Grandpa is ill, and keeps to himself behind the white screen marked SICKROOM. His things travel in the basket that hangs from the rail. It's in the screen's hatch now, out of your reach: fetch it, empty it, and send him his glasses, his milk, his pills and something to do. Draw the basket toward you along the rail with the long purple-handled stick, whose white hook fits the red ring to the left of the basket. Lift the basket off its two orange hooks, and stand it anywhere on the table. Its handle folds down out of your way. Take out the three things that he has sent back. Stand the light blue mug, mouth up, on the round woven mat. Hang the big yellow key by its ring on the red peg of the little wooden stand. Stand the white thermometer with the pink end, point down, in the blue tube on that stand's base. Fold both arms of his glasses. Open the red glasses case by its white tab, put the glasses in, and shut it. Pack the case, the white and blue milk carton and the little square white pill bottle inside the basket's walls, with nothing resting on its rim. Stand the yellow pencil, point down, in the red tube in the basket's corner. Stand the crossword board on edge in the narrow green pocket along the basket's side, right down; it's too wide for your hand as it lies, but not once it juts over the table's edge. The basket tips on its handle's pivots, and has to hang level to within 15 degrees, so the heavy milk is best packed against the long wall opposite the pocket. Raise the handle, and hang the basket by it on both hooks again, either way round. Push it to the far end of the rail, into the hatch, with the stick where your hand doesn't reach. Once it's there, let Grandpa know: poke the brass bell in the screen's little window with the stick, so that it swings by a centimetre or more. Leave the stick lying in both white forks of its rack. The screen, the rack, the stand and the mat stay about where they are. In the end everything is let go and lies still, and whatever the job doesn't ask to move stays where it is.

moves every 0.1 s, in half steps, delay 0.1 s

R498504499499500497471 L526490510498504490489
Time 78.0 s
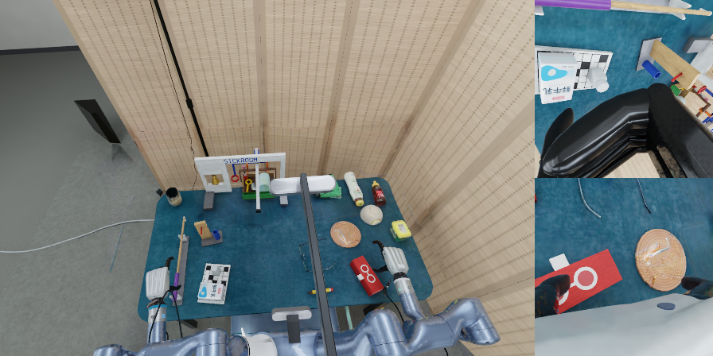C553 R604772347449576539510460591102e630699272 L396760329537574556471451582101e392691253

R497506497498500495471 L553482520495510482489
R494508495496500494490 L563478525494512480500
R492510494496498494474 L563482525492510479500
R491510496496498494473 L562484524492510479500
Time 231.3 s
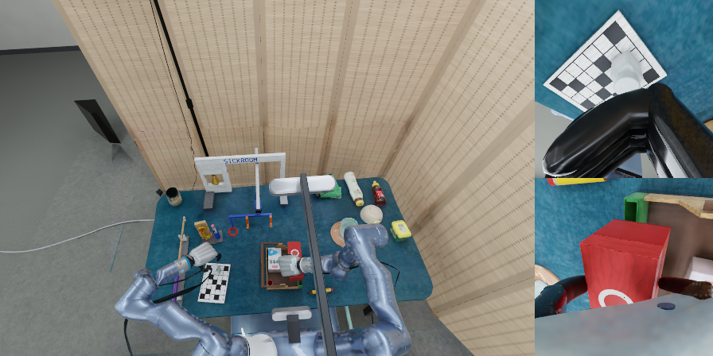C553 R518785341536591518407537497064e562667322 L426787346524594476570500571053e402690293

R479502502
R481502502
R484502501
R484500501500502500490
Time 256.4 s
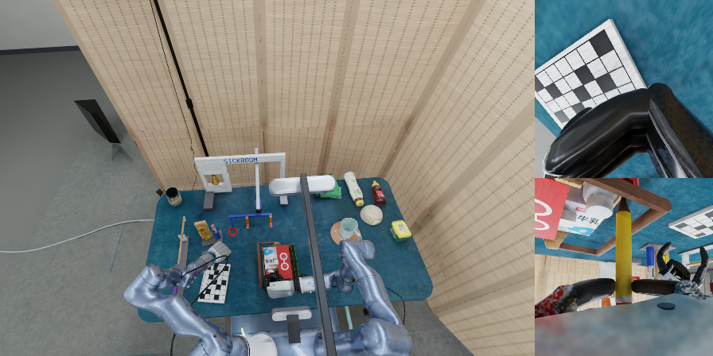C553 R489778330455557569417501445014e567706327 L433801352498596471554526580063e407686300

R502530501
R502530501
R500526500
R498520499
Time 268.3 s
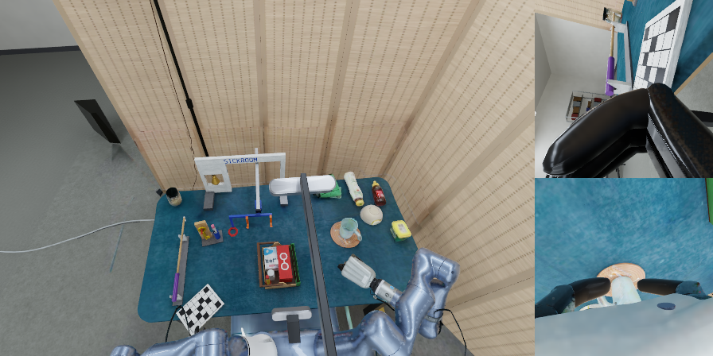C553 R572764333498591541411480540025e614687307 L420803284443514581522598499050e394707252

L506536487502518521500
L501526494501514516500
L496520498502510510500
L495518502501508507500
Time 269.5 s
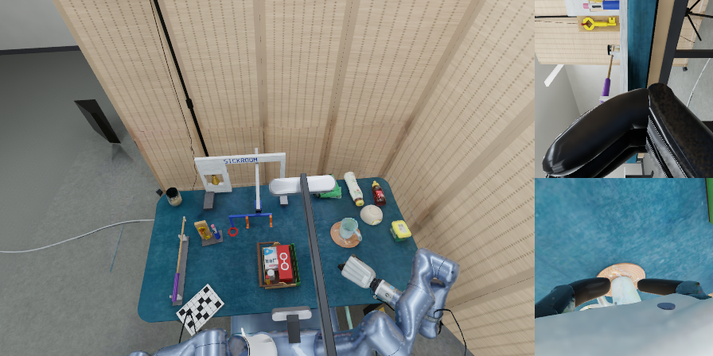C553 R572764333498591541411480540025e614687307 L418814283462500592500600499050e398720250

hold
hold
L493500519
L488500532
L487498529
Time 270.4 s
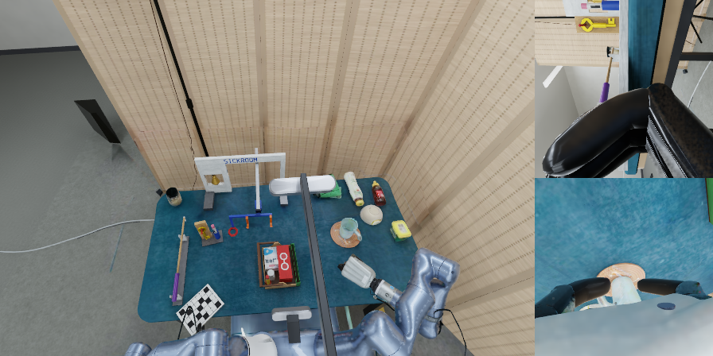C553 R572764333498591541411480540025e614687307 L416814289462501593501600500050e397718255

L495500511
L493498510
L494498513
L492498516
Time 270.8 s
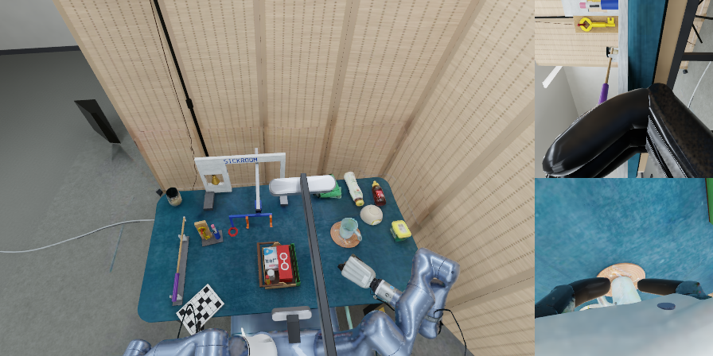C553 R572764333498591541411480540025e614687307 L415814292462501593501600499050e397718257

L494500513
L495500506502498501475
L497500503501498503475
L497500501500498500493
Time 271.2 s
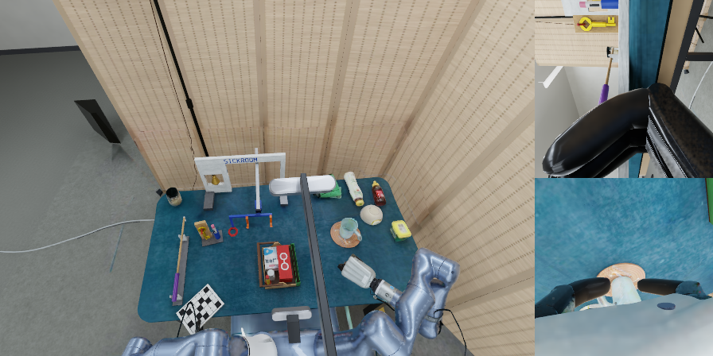C553 R572764333498591541411480540025e614687307 L415814293462500593500600500028e397717258

hold
hold
hold
hold
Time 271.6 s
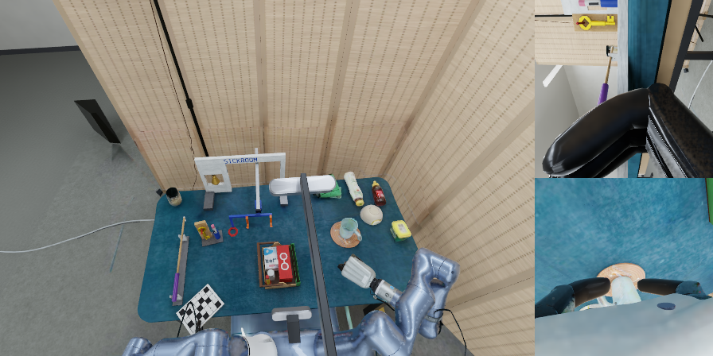C553 R572764333498591541411480540025e614687307 L415814293462501592501600500023e397717258

L497498501500500500478
L499500502500500500478
hold
hold
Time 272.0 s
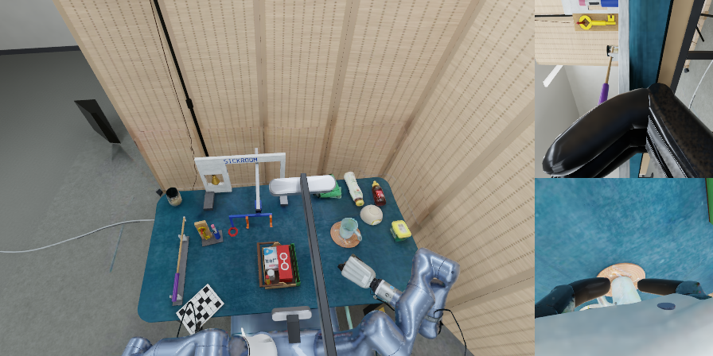C553 R572764333498591541411480540025e614687307 L414814293461500592500600500009e396716259

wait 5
L511476496
L523452493501502498496
L516440508501504483496
L511438523501506470496
L511440534501514465496
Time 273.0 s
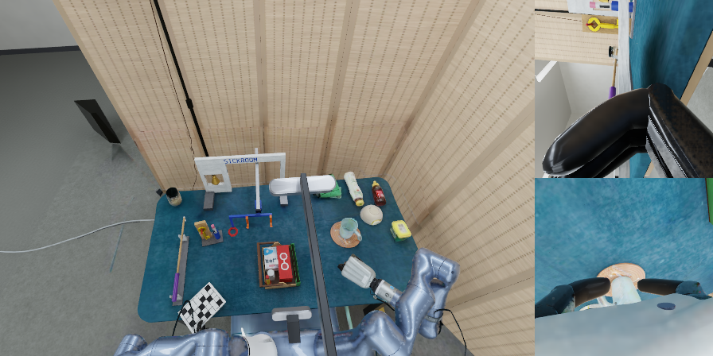C553 R572764333498591541411480540025e614687307 L418803295462505592514599500009e394707262

L515444534501514465496
L515444534502516468496
L517444534501516465496
L522444539495516467496
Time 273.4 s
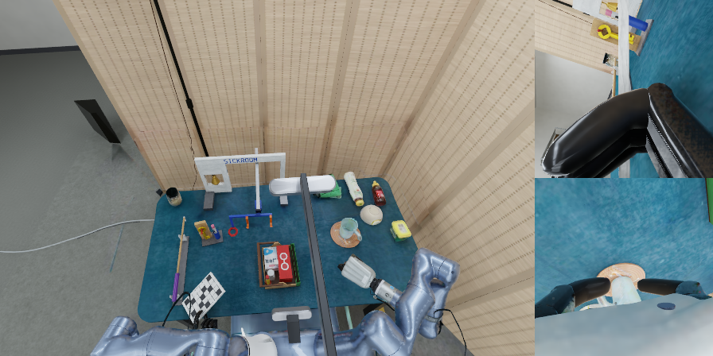C553 R572764333498591541411480540025e614687307 L420794301469514594538592499009e393693270

L528442544493512468496
L537448548483508475496
L540456547473506481496
L527472532486506491496
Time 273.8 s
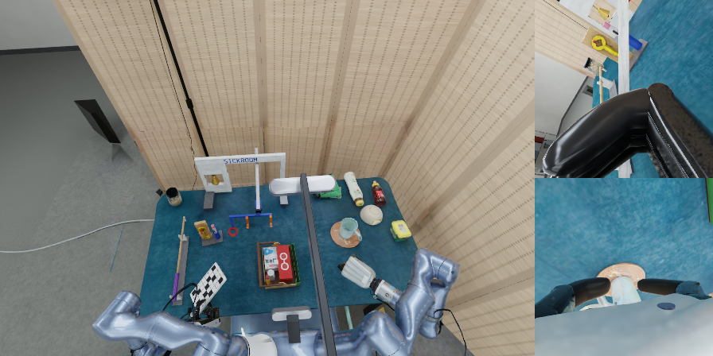C553 R572764333498591541411480540025e614687307 L427783312478535591560579485009e399679284

L526482525483502499496
L535488525467496500496
L553474542468498498496
L557474539469496497496
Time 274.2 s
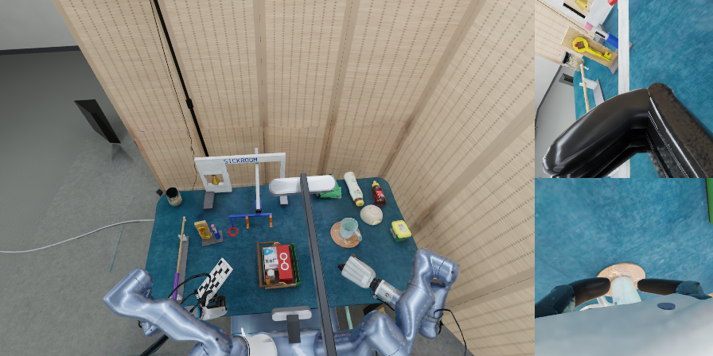C553 R572764333498591541411480540025e614687307 L434780318475553581563573471009e410667294

L537480526483500499496
L536476521486498496496
L545474523478488490496
L554470527485494489496
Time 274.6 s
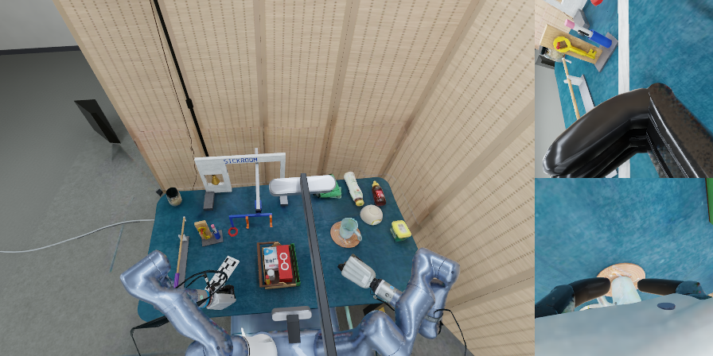C553 R572764333498591541411480540025e614687307 L444776323473567569568564465009e422659300

L549470523487494490496
L552466522486488487496
L553464522489490486496
L552466522488488488496
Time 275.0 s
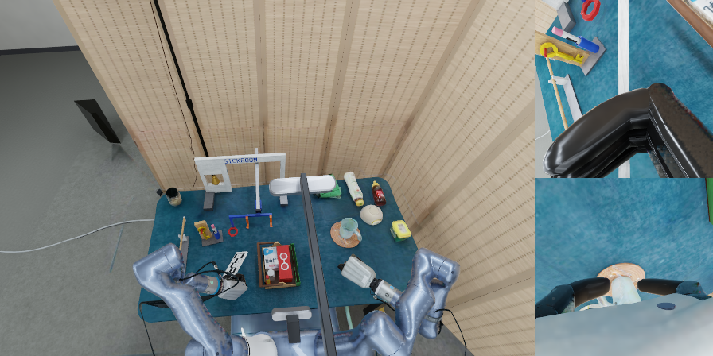C553 R572764333498591541411480540025e614687307 L455769328475576559577553464009e431653302

L555464523488486488496
L560462523489486486496
L537476515495494491496
L538476513496494494496
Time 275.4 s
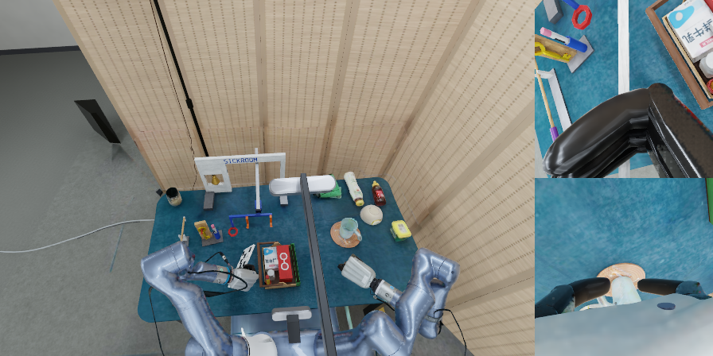C553 R572764333498591541411480540025e614687307 L465763331476583551583544467009e437649301

L551472515490486493496
L565464517491486491496
L543474511494490493496
L541476510495490496496
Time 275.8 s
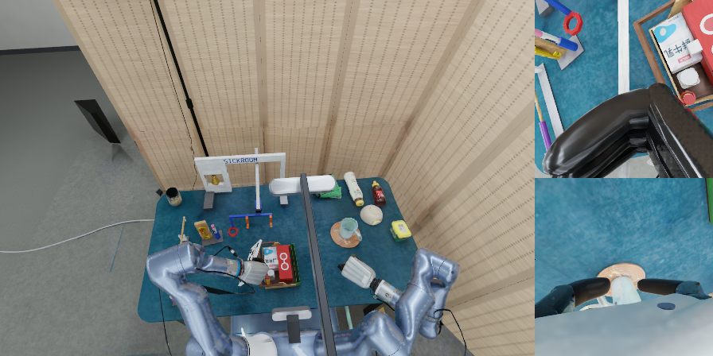C553 R572764333498591541411480540025e614687307 L474759333476587542588538472009e441646300

L553474509493486497496
L568466510494488495496
L543476507496492498496
L545482508497492497496
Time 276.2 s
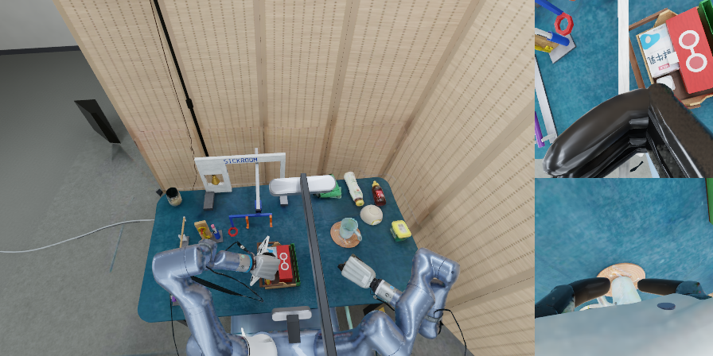C553 R572764333498591541411480540025e614687307 L486753335474590535591534478009e448643297

L558486509495486496496
L573484509494484493496
L542492504497490497496
L540506510502492492496
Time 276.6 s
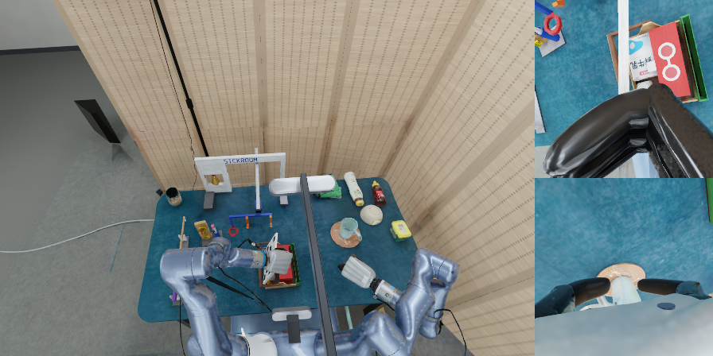C553 R572764333498591541411480540025e614687307 L497751336475592529594530486009e452642297

L553518514501488487496
L559520512499484484496
L551532513501484483496
L548546516505486480496
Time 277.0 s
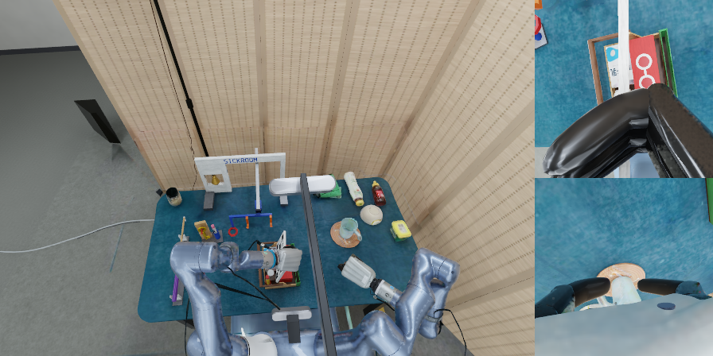C553 R572764333498591541411480540025e614687307 L507754339480593531597523493009e455647302

L539544511502486481496
L536542512504486482496
L534538516508490484496
L528538511503490484496
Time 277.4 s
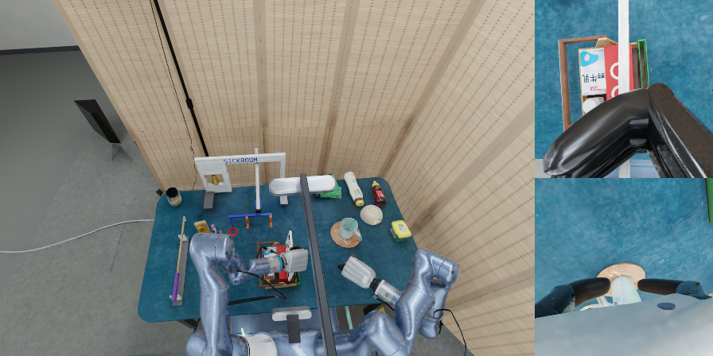C553 R572764333498591541411480540026e614687307 L517764342490593535600510502009e460661314

L524528511504492486496
L513514506503496493496
L507512503
L506514507502498496496
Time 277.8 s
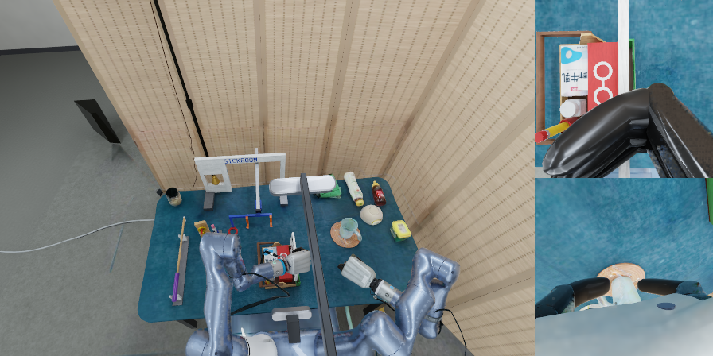C553 R572764333498591541411480540026e614687307 L520769344495593536600504505009e463671319

L505518504
L505514504502498496496
L505512504
L505512504502498496496
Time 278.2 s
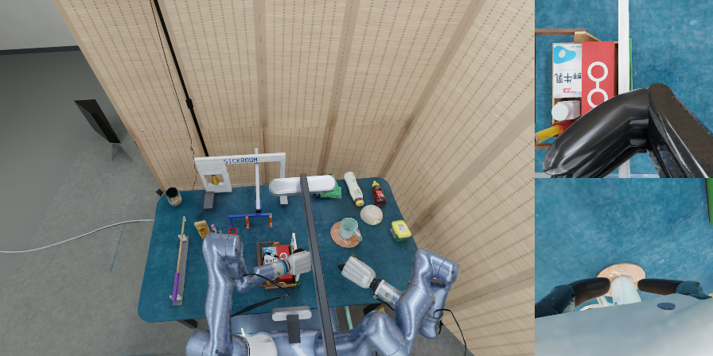C553 R572764333498591541411480540026e614687307 L521772344496593536600502506009e463675320

L504510506
L503508503502498496496
L501502503
hold
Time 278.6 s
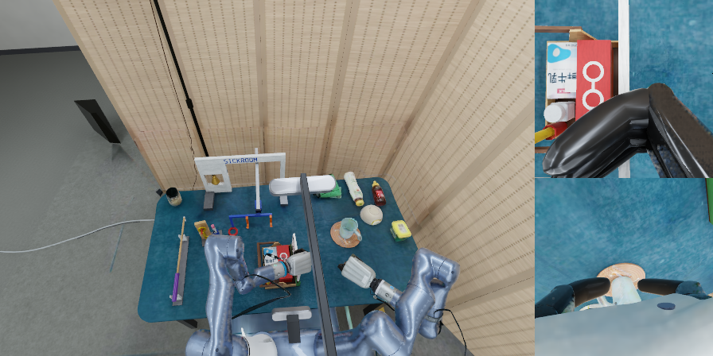C553 R572764333498591541411480540026e614687307 L522775344497593537600500507009e463679321

L500498504
hold
hold
hold
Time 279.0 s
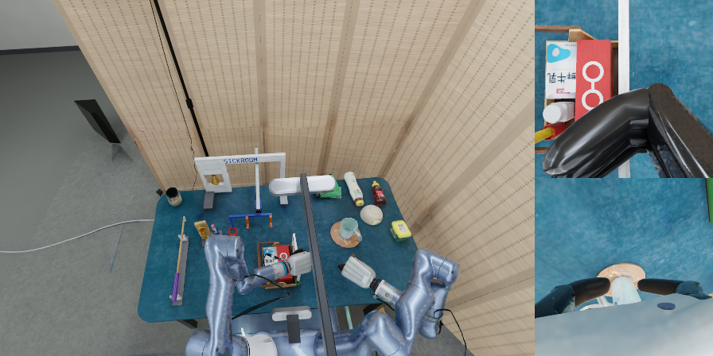C553 R572764333498591541411480540026e614687307 L522775345497593537600500507009e463680321

hold
L501504498503500499496
L502510496505502498496
L502510496
hold
L500506500
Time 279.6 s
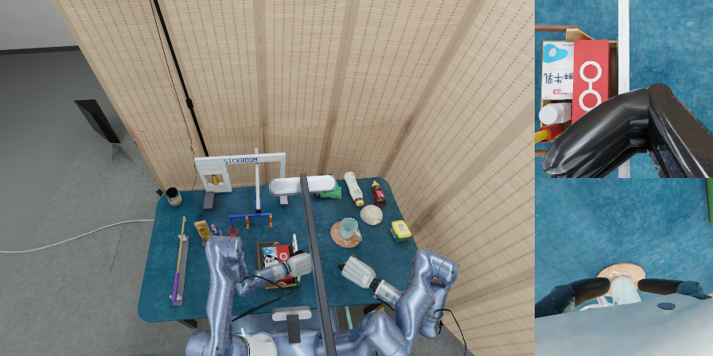C553 R572764333498591541411480540026e614687307 L522776344499592539600498507009e463682322

L498512499
L498516499
L498516499
L500500500
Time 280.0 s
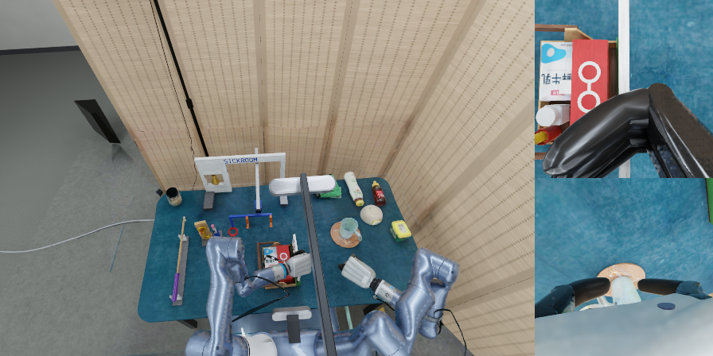C553 R572764333498591541411480540026e614687307 L522778345499592539600498507009e463684322

L500500500
hold
hold
hold
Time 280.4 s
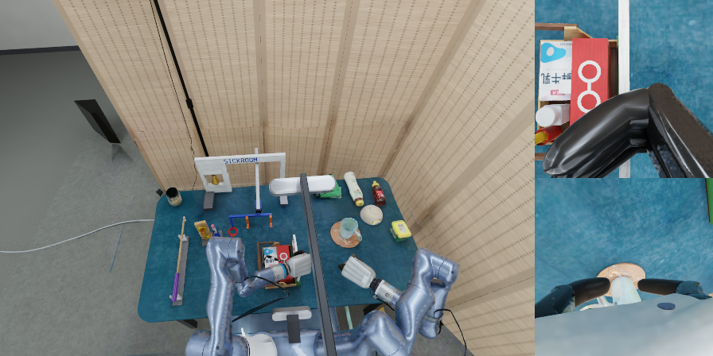C553 R572764333498591541411480540026e614687307 L522778345499592539600499507009e463685322

hold
L500506500
L500512500
L499516497
L499516497
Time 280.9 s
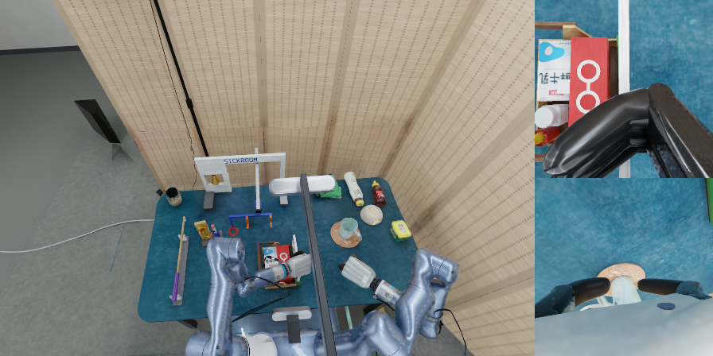C553 R572764333498591541411480540026e614687307 L522780345499592539600499507009e463686322

L500514500
L500512500
L500514500
L498516499
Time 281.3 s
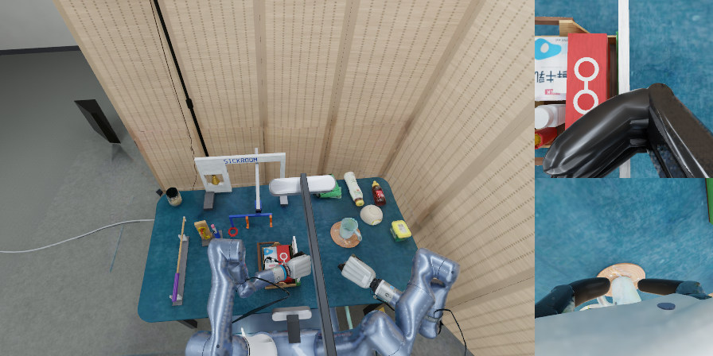C553 R572764333498591541411480540026e614687307 L523783345499592539600499507009e463689322

L498514499
L498514499
L500514500
L500514500
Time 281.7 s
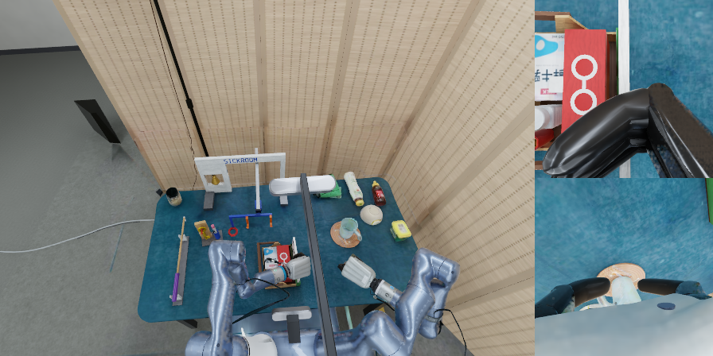C553 R572764333498591541411480540026e614687307 L523786344499592539600498507009e463692322

L498514499
L498516499
L498514499
L498508499
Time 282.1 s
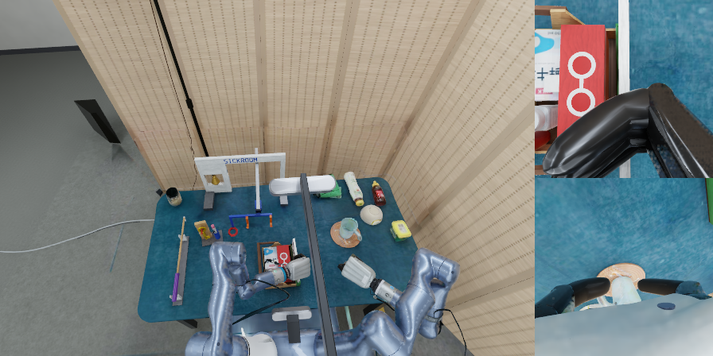C553 R572764333498591541411480540026e614687307 L523788345499592540600498507009e463695322

L500500500
L500500500500500500496
hold
hold
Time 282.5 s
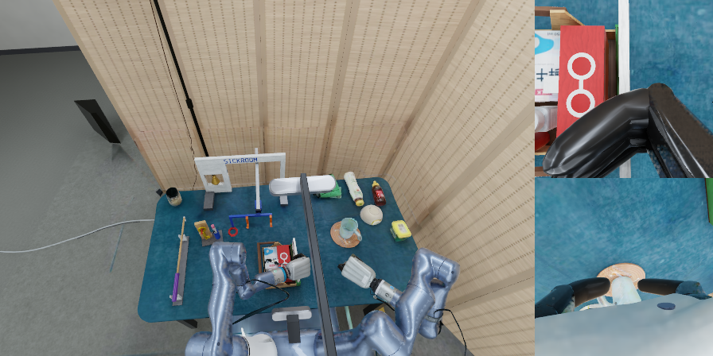C553 R572764333498591541411480540026e614687307 L523788345499592540600498507009e463695322

hold
hold
L500502500500500500514
L500500500500500500512
L500500500500500500507
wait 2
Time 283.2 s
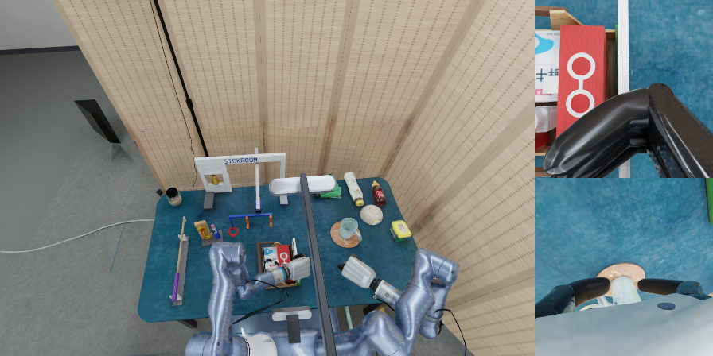C553 R572764333498591541411480540026e614687307 L523788345499592540600498507010e463695322

hold
L500500500500500500519
L500500500500500500519
L500500500500500500510
hold
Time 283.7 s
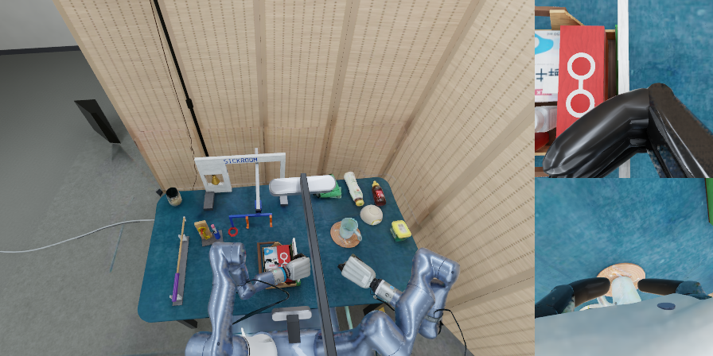C553 R572764333498591541411480540026e614687307 L523788345499592540600498507025e463694322

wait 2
L500474500
L500446500
L493438506507510503500
L484450506513522506500
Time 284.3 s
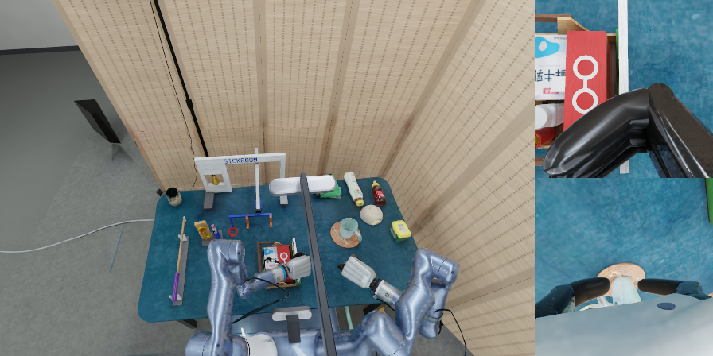C553 R572764333498591541411480540026e614687307 L522780345500591541600498504025e462688322

L477472503516530508500
L477486503518534508500
L474492503516534509500
L474490503517534510500
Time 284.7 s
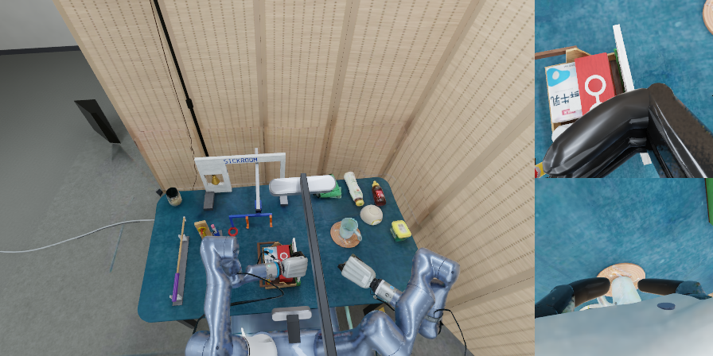C553 R572764333498591541411480540026e614687307 L518776345506586551598505481025e459682322

L474492503518534508500
L475492502518532508500
L473492501518532508500
L475492502516534508500
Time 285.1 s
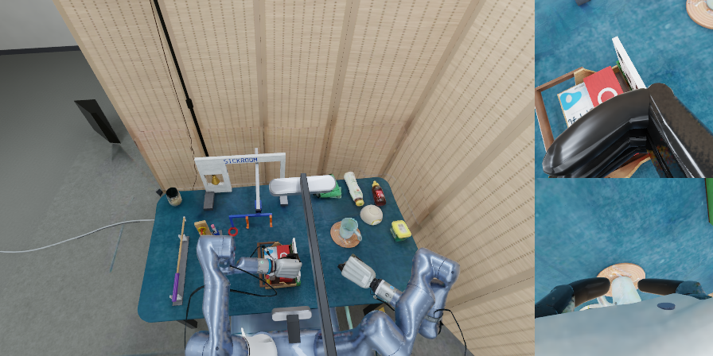C553 R572764333498591541411480540026e614687307 L513774346514579560590515459025e457680322

L472494503516534508500
L473494501518534508500
L474496499517532510500
L475494502516532509500
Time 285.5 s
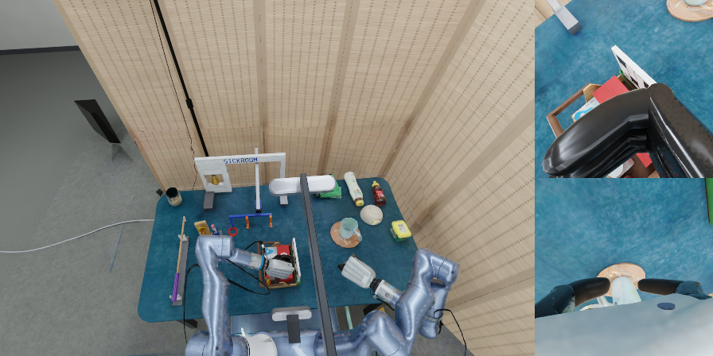C553 R572764333498591541411480540026e614687307 L508773346524573564578525443025e456680321

L475494502516534508500
L476496500516534508500
L473500496516534509500
L475498497517534510500
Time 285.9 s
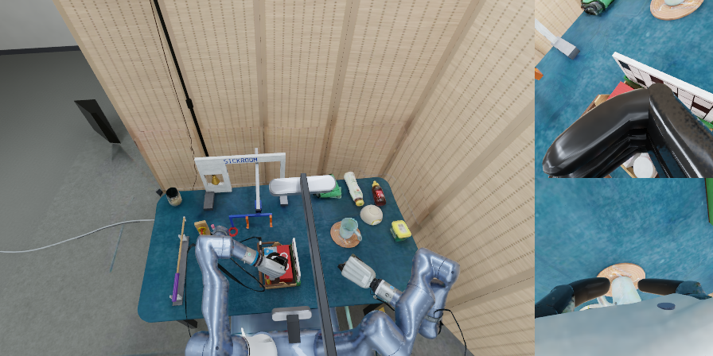C553 R572764333498591541411480540026e614687307 L503771347537566566558539429025e456680322

L475500497516534509500
L477500498516534509500
L475500497516532509500
L472500498516532509500
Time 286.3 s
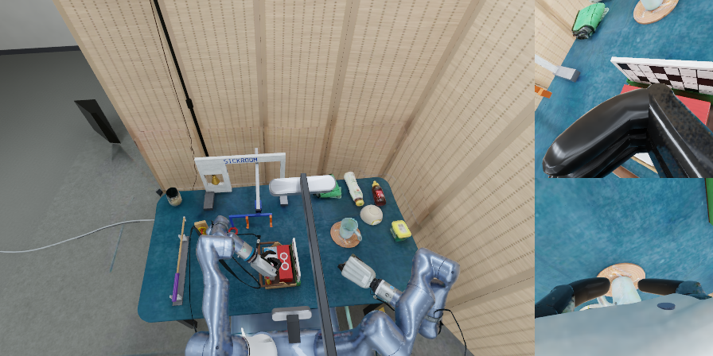C553 R572764333498591541411480540026e614687307 L499771347547560564540550423025e457682322

L474502499516534509500
L475504497516534509500
L473506496516534509500
L473508496516532509500
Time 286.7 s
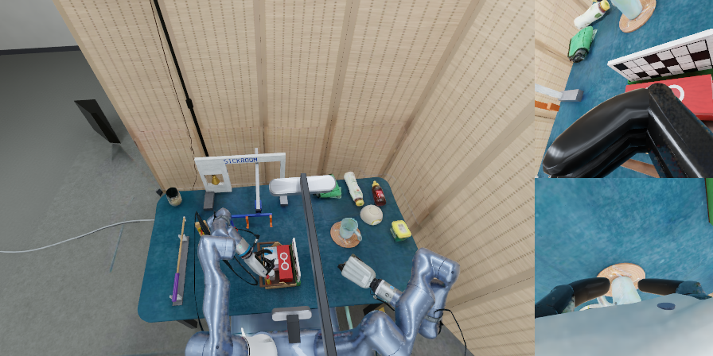C553 R572764333498591541411480540026e614687307 L493771348561555557515563424025e457683322

L473512496516532509500
L473514496516532512500
L473516496516532512500
L473518496517534510500
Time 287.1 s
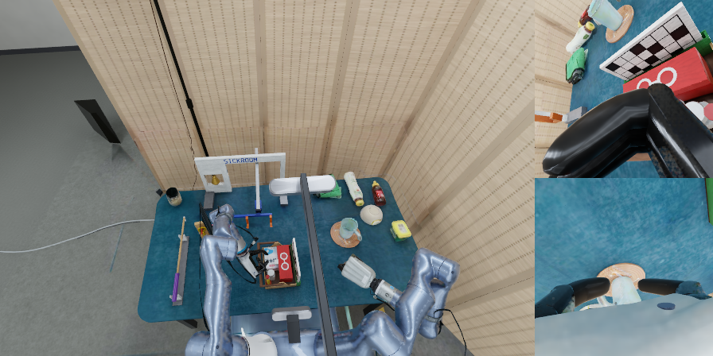C553 R572764333498591541411480540026e614687307 L488773347570553548493572431025e459684322

L473522496516534509500
L472522498516532509500
L474524499517532510500
L473526501517532510500
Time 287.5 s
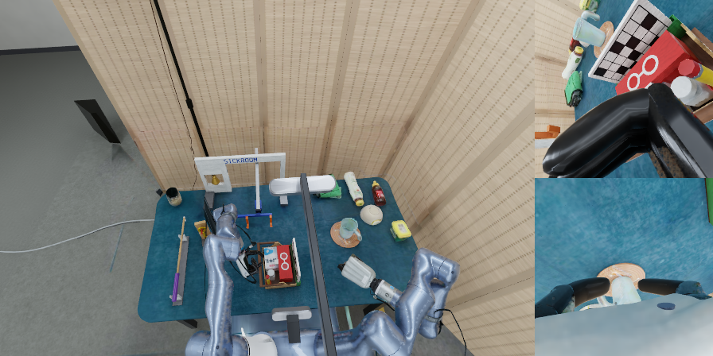C553 R572764333498591541411480540026e614687307 L483778346578552536473579445025e462684322

L475528502517532510500
L474528503517532510500
L477528507517532510500
L476530509517532510500
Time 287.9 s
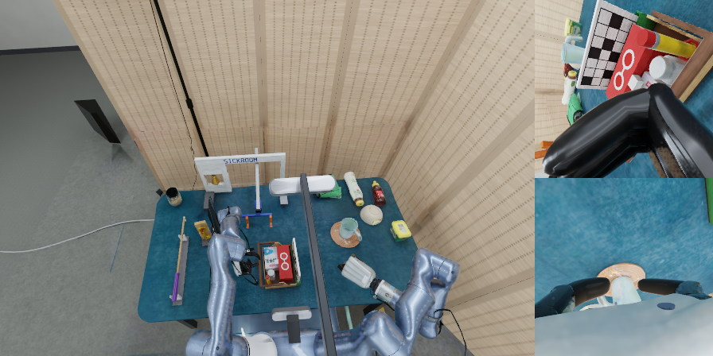C553 R572764333498591541411480540026e614687307 L478783347582552524457583465025e465684322

L479530508516530509500
L481526507514524509500
L486520507510518507500
L491510505506510505500
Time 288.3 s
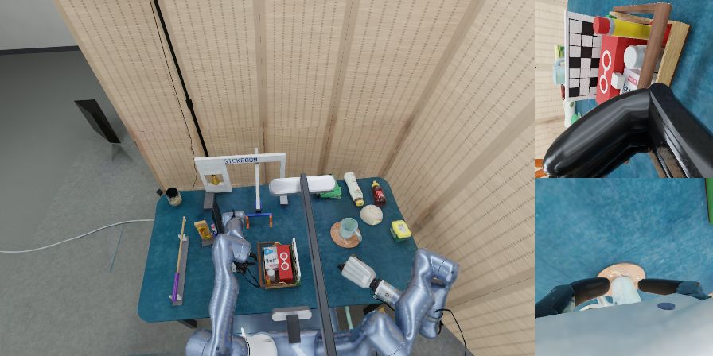C553 R572764333498591541411480540026e614687307 L475788348583554515449583480025e468684321

L492508503505510504500
L492510503505512504500
L491512505507512503500
L492512503507512503500
